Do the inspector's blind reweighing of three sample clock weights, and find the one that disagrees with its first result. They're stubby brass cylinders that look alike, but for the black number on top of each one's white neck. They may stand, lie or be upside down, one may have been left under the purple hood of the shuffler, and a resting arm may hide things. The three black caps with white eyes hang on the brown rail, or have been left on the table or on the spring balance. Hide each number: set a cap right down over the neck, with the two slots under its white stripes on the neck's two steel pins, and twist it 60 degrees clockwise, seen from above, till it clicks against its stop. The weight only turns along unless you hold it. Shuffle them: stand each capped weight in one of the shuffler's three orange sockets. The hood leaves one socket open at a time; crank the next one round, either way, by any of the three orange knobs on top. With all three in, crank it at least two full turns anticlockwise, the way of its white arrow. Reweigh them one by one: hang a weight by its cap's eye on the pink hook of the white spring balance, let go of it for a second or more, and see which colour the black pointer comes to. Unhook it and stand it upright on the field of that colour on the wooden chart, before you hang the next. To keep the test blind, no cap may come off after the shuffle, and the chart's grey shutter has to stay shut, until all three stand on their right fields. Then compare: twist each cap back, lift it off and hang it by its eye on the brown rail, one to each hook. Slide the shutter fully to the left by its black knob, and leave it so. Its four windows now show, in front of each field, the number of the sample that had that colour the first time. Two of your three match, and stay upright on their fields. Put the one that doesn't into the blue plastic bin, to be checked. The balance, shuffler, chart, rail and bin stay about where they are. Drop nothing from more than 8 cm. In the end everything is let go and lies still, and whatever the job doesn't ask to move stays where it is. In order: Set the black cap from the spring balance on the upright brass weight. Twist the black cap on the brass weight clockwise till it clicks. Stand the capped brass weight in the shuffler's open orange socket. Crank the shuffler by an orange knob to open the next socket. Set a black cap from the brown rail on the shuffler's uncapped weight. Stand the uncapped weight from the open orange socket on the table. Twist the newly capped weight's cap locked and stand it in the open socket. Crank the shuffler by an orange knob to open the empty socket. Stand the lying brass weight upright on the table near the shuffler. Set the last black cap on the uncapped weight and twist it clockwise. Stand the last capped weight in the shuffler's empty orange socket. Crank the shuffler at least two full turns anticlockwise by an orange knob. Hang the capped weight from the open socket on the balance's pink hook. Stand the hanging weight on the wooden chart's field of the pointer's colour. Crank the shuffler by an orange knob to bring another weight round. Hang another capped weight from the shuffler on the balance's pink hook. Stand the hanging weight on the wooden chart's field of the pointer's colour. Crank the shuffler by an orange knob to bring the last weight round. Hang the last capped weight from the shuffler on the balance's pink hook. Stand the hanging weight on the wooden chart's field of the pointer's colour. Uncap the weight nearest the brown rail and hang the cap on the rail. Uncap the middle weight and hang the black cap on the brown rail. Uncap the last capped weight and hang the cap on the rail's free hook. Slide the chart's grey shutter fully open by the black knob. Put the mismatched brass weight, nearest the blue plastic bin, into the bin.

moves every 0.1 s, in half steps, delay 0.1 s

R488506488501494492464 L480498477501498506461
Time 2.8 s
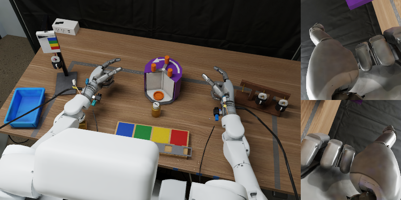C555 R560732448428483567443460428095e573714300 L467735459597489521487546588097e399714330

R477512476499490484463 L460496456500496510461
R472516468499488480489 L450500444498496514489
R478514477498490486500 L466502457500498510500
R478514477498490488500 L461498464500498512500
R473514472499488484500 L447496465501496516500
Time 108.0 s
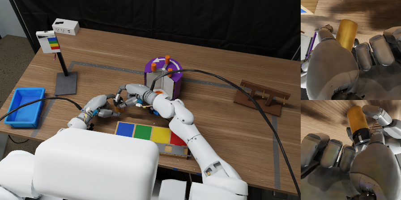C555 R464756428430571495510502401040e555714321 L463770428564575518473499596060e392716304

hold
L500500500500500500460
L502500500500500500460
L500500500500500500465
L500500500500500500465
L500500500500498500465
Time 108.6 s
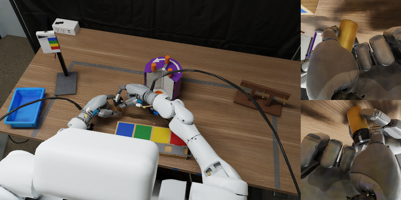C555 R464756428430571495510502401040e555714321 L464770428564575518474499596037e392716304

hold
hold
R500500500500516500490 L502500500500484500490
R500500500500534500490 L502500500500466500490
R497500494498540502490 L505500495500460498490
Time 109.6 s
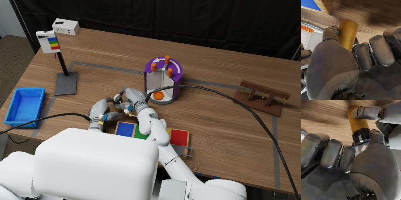C555 R463756428434571526466503406040e542722305 L463770428549574545434499575037e412722293

R504502499500524502490 L510502498498476498490
R504502499500508500490 L510502498500494498467
L500500500500500500470
L498502500500500500470
L500502500500500500470
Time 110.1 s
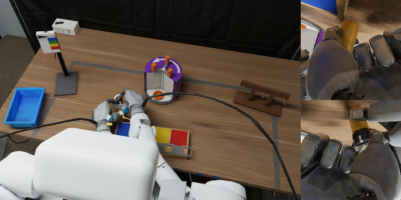C555 R463756428438571535453503412040e534723301 L464770428543574551424499565033e422724291

R502500500498500500521
R502500500500500500521
R502500502500500500517
R500500502
hold
hold
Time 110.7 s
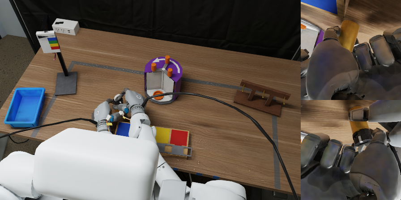C555 R463757428438571535453502412053e535723301 L464770428543574551424499565033e422724291

hold
R519478491
R537456479
R549442477
R530462485
R536466500494492491500
R548462508484482480500
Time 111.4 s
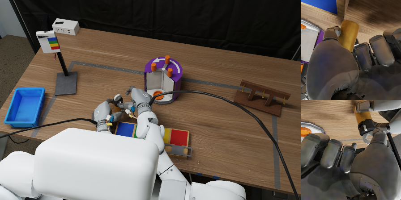C555 R471749423439572532455501411053e541723299 L464770428543574551424499565033e422724291

R542454521493490485500
R543446523495488485500 L500478500
R547454512484480480500 L500456500
R557444525488482480500 L530454507
R549444526493486481500 L563464513
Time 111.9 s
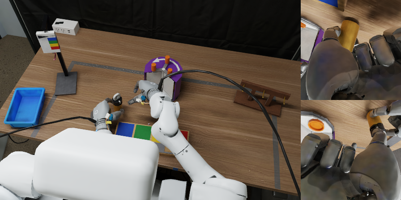C555 R482741425448585512469494405053e554717314 L464767427542575550424500564033e423724292

R542456517493486483500 L582472516
R539458515491486483500 L582474518
R544462517489486484500 L578474519
R546460520491486483500 L578474517504504497490
R548460520491486483500e542436556 L578472517
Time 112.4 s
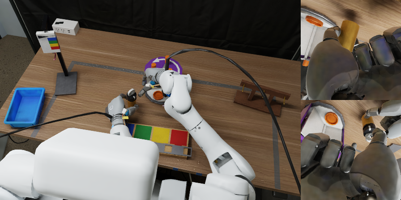C555 R492732427461592496481487403053e563706328 L481763430543575550424500565033e433724298

R546460518491486483500e542428556 L576474517
R546460518491486481500 L578474519
R543462515489484482500 L577474525e539490548
R544462517489484482500 L574476530e534488555
R544464517491488481500e528416544 L566474531
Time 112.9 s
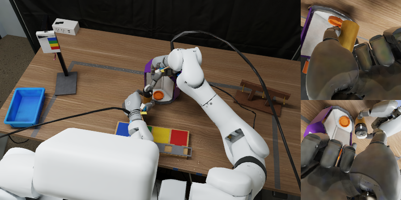C555 R503724430476595481492478403053e571691340 L499761434544575550424501565033e444722306

R537468516491490485500e529416538 L549478538
R537474514493490485500 L529488540
R528480509494490487500 L517492540
R521484506494494491500 L514490534e499494539
R516486507495496493500e513448516 L513488526e492496536
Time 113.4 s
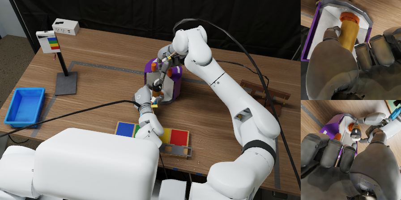C555 R511718432489595471498471404053e575676347 L508760442544575549425501566033e450719316

R511490504497494494500e517444513 L508484525
R517492507501496492500 L507486519
R509498503 L506494511
L505498505
Re513468502 L505502503e490502510
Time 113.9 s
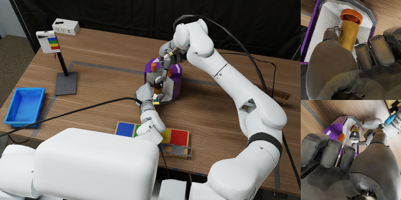C555 R513716433494595469500469405054e576668350 L509761445544575550425500566033e450718322

Re515460504 L503502504e488502512
R507498503 L501492506
L503488506
L505488503
L505488503
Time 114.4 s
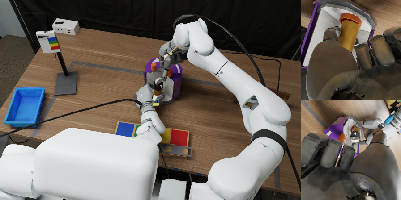C555 R513716433494595469500469405054e578664350 L509763445544575550425501566033e449718323

L505488503
L505488503
L503490504
L503492504
L502494502
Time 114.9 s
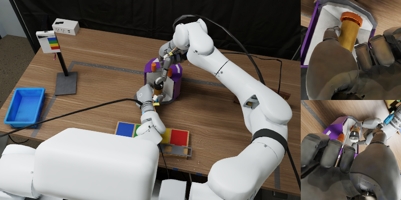C555 R513716433494595469500469405054e578663350 L510762446544574550425500566033e449718323

hold
hold
hold
hold
R500500500500500500540 L500504498500500498490
R500500500500500500540 L499508496
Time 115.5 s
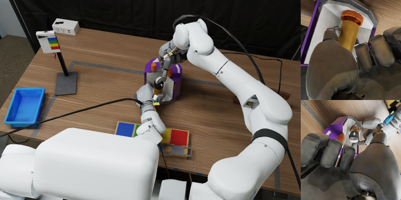C555 R513716433494595469500469405065e578663350 L510761446544574551425500566033e449718323

R500500500500500500518 L497508496
Re504486501 L497508496
Re504486501 L498506498
R504500501 L498506498
L498506498
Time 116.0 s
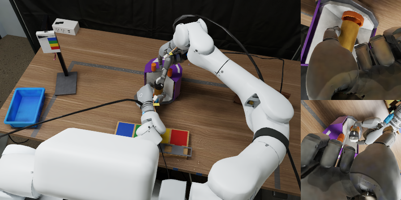C555 R513716433494595469500469405093e579662350 L510762445545573551425500566033e449718323

L498506498
L498504498
hold
hold
hold
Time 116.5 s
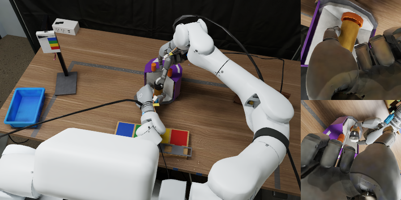C555 R513716433494595469500469405093e579662350 L510762445545574551425501566033e449718323

hold
L498506500
L498512500
L498514500
L498514500
L498516500
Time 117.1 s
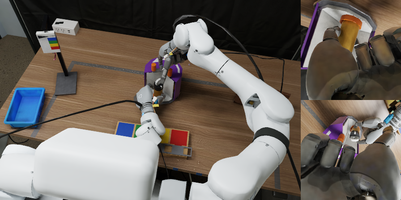C555 R513716433494595469500469405093e579661350 L510764445545573551425500566033e448718323

L498516498e490500512
L498510498e490500512
L498504500
L498504498
L498504498
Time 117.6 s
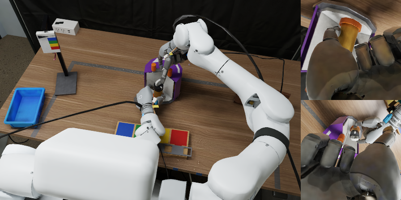C555 R513716433494595469500469405093e579661350 L510765446545573551425501566033e447718324

L498504498
hold
hold
hold
L500502500498500500518
L500502500498500500518
L500502500500500500515
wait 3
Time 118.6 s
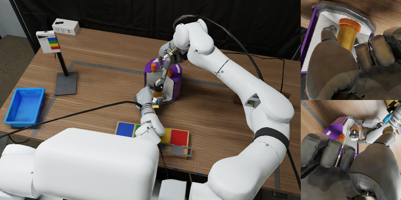C555 R513716433494595469500469405093e579661350 L509766446545574551425500566046e447719324

hold
L482488479
L462476458
L469482463
Re506476501 L471480460
Re508470501 L463472454
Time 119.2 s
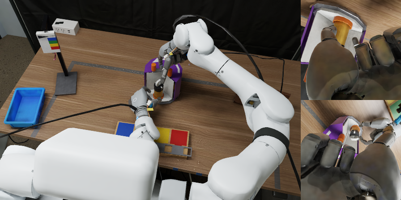C555 R513716432494595469501469405093e579661350 L503762440545574551425501566046e441721318

R504498501 L469480463
R502530502 L491492481
R502560502 L501496496
R504574497
R524548496e514498489
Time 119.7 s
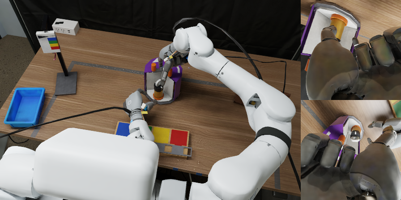C555 R514722433494595470501470405093e580661349 L499759434545574551425501566046e436723313

R542518497e526482485
R559500514
R559498524
R550500542
R546498555
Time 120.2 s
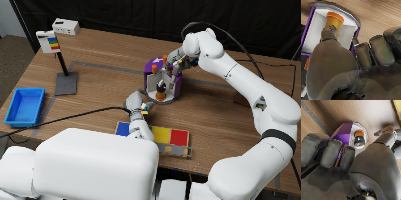C555 R523727435495595469502469405093e582660348 L499759434545574551425501566046e436723313

R523498563
R503496566
R482496562
R472496560
R457496544
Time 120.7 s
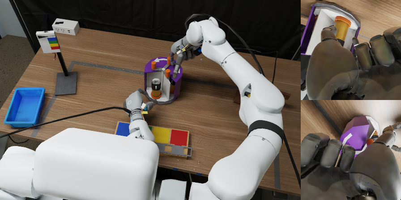C555 R525727450495595469501469405093e572658355 L499759434545574551425501566046e436723313

R449496533
R446494514
R441492500
R446492479
R449494462
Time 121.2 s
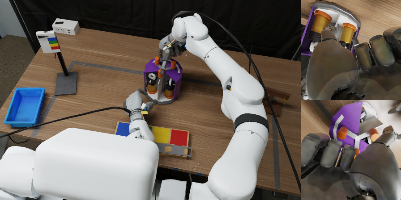C555 R512727453494595469499469405093e562658359 L499759434545574551425501566046e436723313

R462496448
R480498441
R502500439
R516500438
R534500449
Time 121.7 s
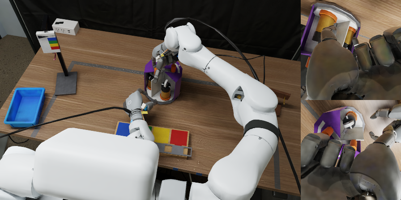C555 R507726440494595469500469405093e571660355 L499759434545574551425501566046e436723313

R546500460
R557500480
R562500493e540480475
R555500511e524478486
R544498521
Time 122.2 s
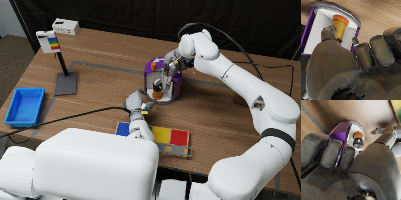C555 R520727433494595469501469405093e582660348 L499759434545574551425501566046e436723313

R537498524
R525498516
R517498517
R510498521
R508498521
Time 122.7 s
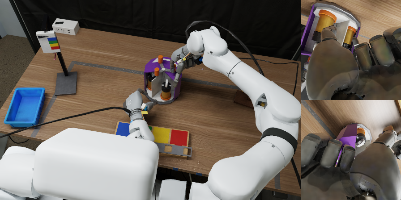C555 R526727437495595469501469405093e583659348 L499759434545574551425501566046e436723313

R507498519
R505498517
R505498517
R505496517 Le507500491
R504496513 Le507500491
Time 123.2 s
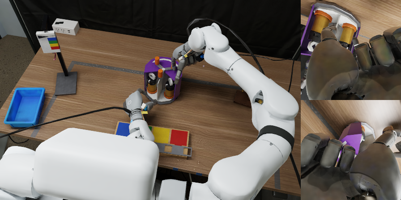C555 R528727441495595469501469405093e581658349 L499759434545574551425500566046e436723313

R501496508 L501506496
R501496504 L500506498
R499496504
R499496504
R501498504
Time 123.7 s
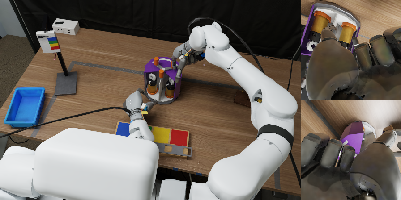C555 R528727442495595469501469405093e580658350 L499759434545574551425501566046e437723312

hold
hold
hold
R496500525
R492500550
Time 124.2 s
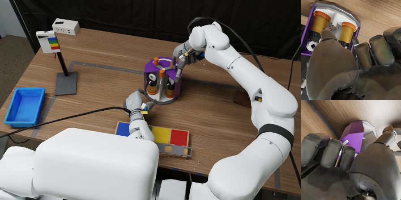C555 R528726443494595469501469405093e579657351 L499759434545574551425501566046e437723312

R477500557
R467500553
R451500535
R443502520
R441502500
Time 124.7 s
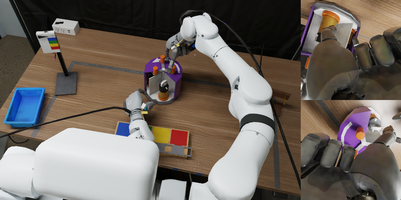C555 R520726454494595469500469405093e565656358 L499759434545574551425501566046e437723312

R440502484
R445502465
R448504448
R465504437
R482504432
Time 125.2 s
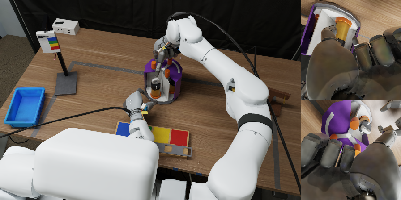C555 R508726449494595470499470405093e565657358 L499759434545574551425501566046e437723312

R507504434
R519504436
R535504447
R546502460
R556502482
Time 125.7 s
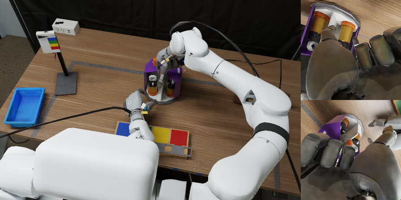C555 R513726435494595470500470405093e578659351 L499759434545574551425501566046e437723312

R560502498
R556500519
R554500533
R541500550
R529498560
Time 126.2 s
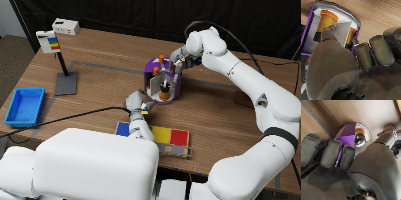C555 R526727438494595469501469405093e582658348 L499759434545574551425501566046e437723312

R503498562
R491498563
R485500543
R490500526
R494502511
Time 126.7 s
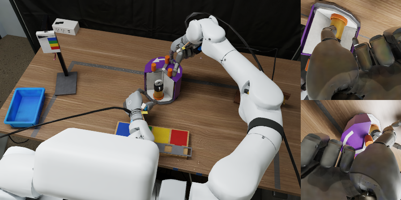C555 R526726451494595469501469405093e572656355 L499759434545574551425501566046e437723312

R497502505
R501472496
R505442491
R507426493
R483452474
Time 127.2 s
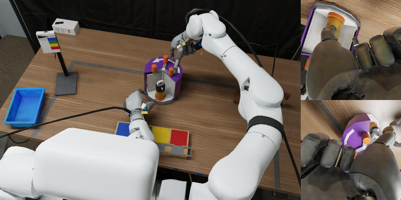C555 R526720450494595469500469405093e572654356 L499759434545574551425501566046e437723312

R463482454
R454500443
R469504461
R476502470e513490492
R479500471e513488494
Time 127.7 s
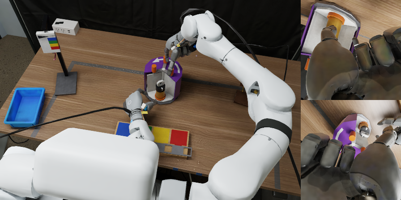C555 R520715442494595469500469405093e577652353 L499759434545574551425501566046e437723312

R481500473
R482500477
R486502480
R489502482
R489502484
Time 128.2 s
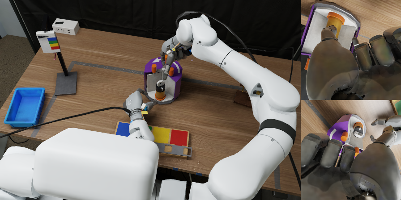C555 R516715437494595470500470405093e580651351 L499759434545574551425501566046e437723312

R489502484
R489504484
R492504487e504488497
R496504490e504488499
R501502496
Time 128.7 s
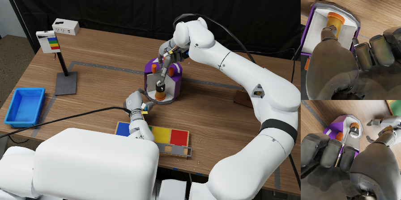C555 R513715434494595469500469405093e580651351 L499759434545574551425501566046e438723312

hold
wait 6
L514482502504488497500
L529466503510478496500
L529476501505486495500
L511496502
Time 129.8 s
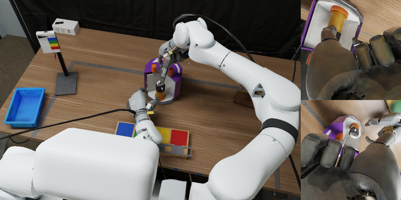C555 R513715433494595469501469405093e580650351 L502755434542571557419500559046e445722311

L494502503
hold
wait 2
L512508522
L525514538
L525512540
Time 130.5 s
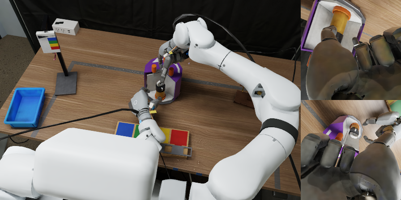C555 R513715433494595469501469405093e580650351 L504757437541571557419500558046e448720313

L520510533
L509506519
L509504517
L511506516
L513506516
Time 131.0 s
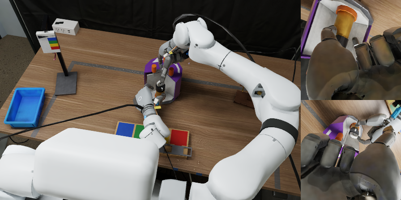C555 R513715433494595469501469405093e580650351 L508759443541571557419500558046e452718319

L511504514
L508504513
L508504513
L508504513
L506502511e499494518
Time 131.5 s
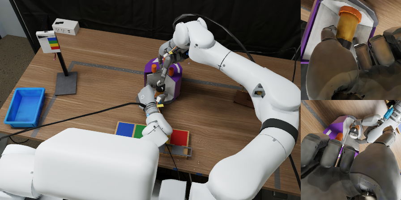C555 R513715433494595469501469405093e580650351 L510761446541571557419500558046e455716323

L503500506e496498513
L501496504
hold
hold
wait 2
L500500500500500502460
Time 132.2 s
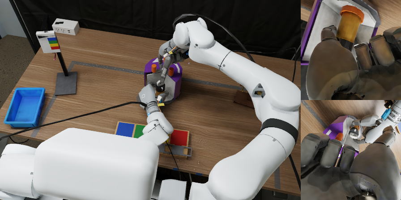C555 R513715433494595469501469405093e580650351 L511761447541570558419500558046e455715325

L500500500500500500460
L500502500500500500466
L500502500500500500466
L500502498500500500466
hold
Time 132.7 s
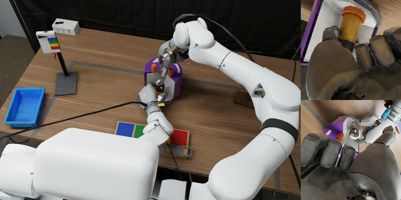C555 R513715433494595469501469405093e580650351 L511761447541571558419500558037e454715325

hold
L500482500
L500464500
L484458478
L470464455
L461474440
L481484461
